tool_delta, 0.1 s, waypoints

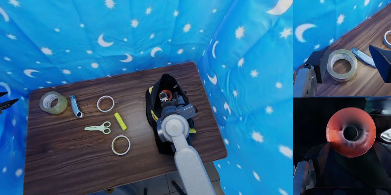R 96 691 253, -1 76 65, 41 60 -69, 64. L -526 491 183, 37 62 69, 88 0 -47, 60. Camera 758, 0 94 35, 100 0 0

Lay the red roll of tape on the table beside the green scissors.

R511500464513504487459 L500500500500500501499
